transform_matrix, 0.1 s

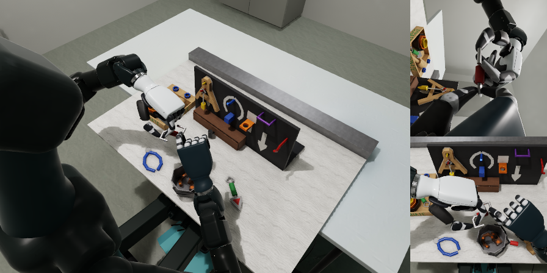R 375 -7 301, 44 89 9, -20 -1 98, 3, tips -8 81 196, 0 106 194, -12 80 139, -35 88 135, -57 99 133. L 334 30 291, -53 -27 -80, 36 -93 8, 5, tips -14 96 188, -7 154 171, 5 111 123, 28 117 119, 51 127 115. Camera 28 -422 942, 47 43 -77, 67 -74 0
right matrix: -0.877 -0.197 0.439 0.375 0.448 -0.006 0.894 -0.007 -0.173 0.980 0.094 0.301; gripper: 0.003; thumb: -0.008 0.081 0.196; index: 0.000 0.106 0.194; middle: -0.012 0.080 0.139; ring: -0.035 0.088 0.135; little: -0.057 0.099 0.133
left matrix: 0.769 0.358 -0.529 0.334 0.248 -0.931 -0.269 0.030 -0.589 0.076 -0.805 0.291; gripper: 0.005; thumb: -0.014 0.096 0.188; index: -0.007 0.154 0.171; middle: 0.005 0.111 0.123; ring: 0.028 0.117 0.119; little: 0.051 0.127 0.115

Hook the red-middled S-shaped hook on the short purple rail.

right matrix: -0.873 -0.199 0.445 0.374 0.456 -0.006 0.890 -0.007 -0.174 0.980 0.096 0.301; gripper: 0.000
left matrix: 0.769 0.358 -0.530 0.334 0.249 -0.931 -0.268 0.030 -0.589 0.074 -0.805 0.291; gripper: 0.020
